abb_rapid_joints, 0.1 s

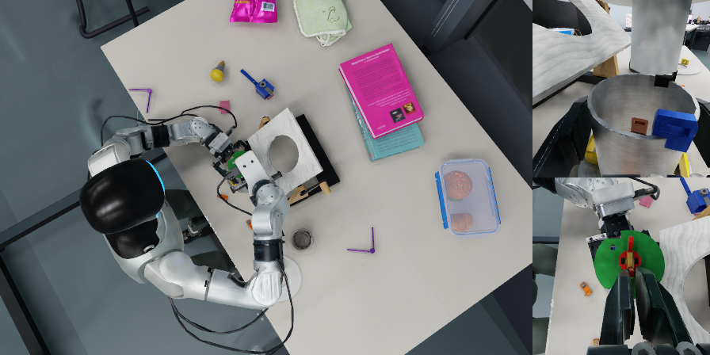R joints -78 -57 52 -15 59 45 44, 264 7 158, -1 74 -67, 100 0 -1, 3. L joints -20 34 -24 14 -34 -18 -57, 271 26 62, 27 -96 0, -96 -27 -2, 71. Camera 157 -260 1229, 12 20 -97, 85 -53 0
T_ROB_R: MoveAbsJ [-78.4,-57.2,52.2,-15.0,59.3,45.3,43.6], vmax, fine, tool0;
T_ROB_R: g_MoveTo 3.3;
T_ROB_L: MoveAbsJ [-19.6,34.1,-24.4,14.2,-34.5,-17.8,-56.7], vmax, fine, tool0;
T_ROB_L: g_MoveTo 71.0;

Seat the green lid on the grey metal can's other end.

T_ROB_R: MoveAbsJ [-79.4,-53.5,54.7,-12.6,55.8,44.8,43.4], vmax, fine, tool0;
T_ROB_R: g_MoveTo 0.0;
T_ROB_L: g_MoveTo 57.7;
